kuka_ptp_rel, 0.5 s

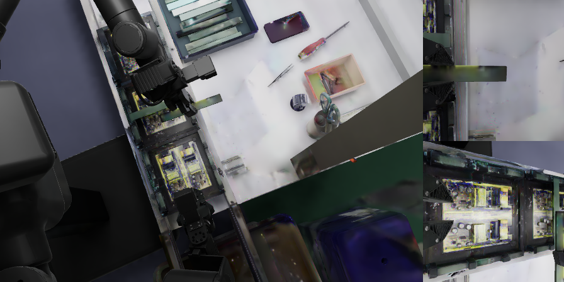R joints -76 -83 104 -135 -36 26 33, 286 -153 115, 1 57 -82, 100 -2 0, 27. L joints -96 46 -115 -127 150 2 65, 379 83 140, 25 -9 -96, -2 -100 9, 24. Camera 323 -213 1076, 8 19 -98, 93 -38 0

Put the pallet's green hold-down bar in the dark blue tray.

R: GRIP(26.2)
L: PTP_REL {A1 -3.20, A2 9.38, A3 -0.08, A4 16.37, A5 -3.93, A6 23.72, A7 -9.31}
L: GRIP(7.6)
